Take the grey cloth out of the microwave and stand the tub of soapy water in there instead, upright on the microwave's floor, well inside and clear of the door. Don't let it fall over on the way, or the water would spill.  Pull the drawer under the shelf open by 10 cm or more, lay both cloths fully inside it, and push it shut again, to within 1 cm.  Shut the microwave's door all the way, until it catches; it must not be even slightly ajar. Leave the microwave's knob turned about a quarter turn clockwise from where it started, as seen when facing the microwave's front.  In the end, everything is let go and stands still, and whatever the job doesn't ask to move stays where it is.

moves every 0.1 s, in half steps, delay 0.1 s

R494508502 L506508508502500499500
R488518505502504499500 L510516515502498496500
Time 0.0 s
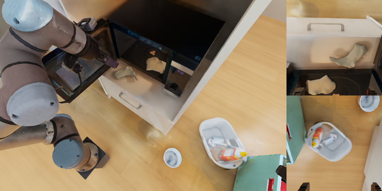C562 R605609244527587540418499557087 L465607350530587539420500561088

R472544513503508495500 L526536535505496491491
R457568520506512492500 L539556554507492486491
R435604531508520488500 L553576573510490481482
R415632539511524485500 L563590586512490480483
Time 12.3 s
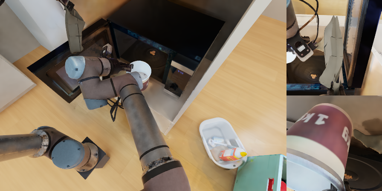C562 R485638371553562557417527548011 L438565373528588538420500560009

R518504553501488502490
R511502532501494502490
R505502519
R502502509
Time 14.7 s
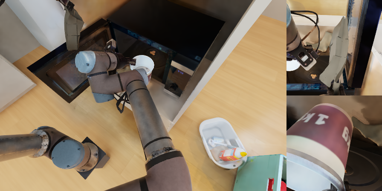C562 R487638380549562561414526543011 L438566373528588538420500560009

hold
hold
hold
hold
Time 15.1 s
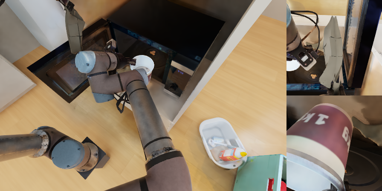C562 R487638380549562561414526543011 L438566373528588538420500560009

hold
hold
hold
hold
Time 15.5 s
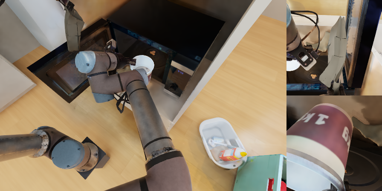C562 R487638380549562561414526543011 L438566373528588538420500560009

hold
hold
hold
hold
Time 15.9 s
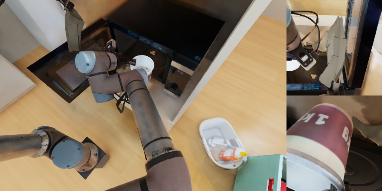C562 R487638380549562561414526543011 L438566373528588538420500560009

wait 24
R505502509
R510504515
R526508538497500500490
R543514558
R560520580494500499490
R572524596492500499490
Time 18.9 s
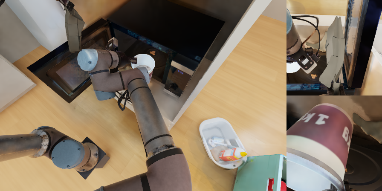C562 R490639383549562561414526543011 L438566373528588538420500560009

R574526600492500499490
R574526600492500499490
R564524584494500499490
R556524571
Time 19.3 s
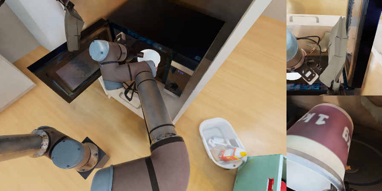C562 R498641395549564559414528542011 L438566373528588538420500560009

R542528551494500499490
R530532537
R520530525
R514526517
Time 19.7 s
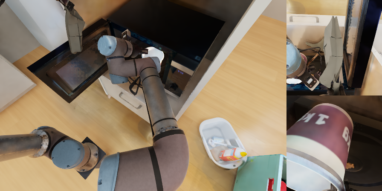C562 R503643402549565558414528542011 L438566373528588538420500560009

R509520511
R508514506
R505512503500500500522
R504512502500500500522
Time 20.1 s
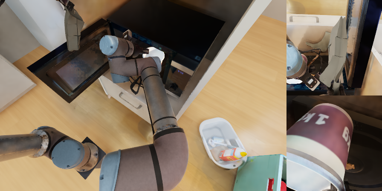C562 R504645403549565558414528542011 L438566373528588538420500560009

R504512502500500500522
R503512500500500500522
R498504494497500500519
R491494489
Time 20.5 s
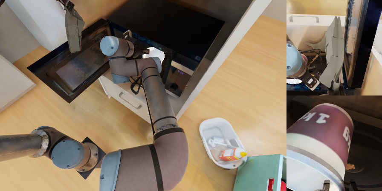C562 R504645403549565558414528542032 L438566373528588538420500560009

R478472474
R467452460
R459440441505500503500
R459440425509502505500
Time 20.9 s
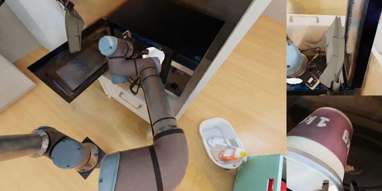C562 R503644401549565557414529541033 L438566373528588538420500560009

R472462412517502512506
R485482403521502516506
R499510392529504523512
R510530383534504526512
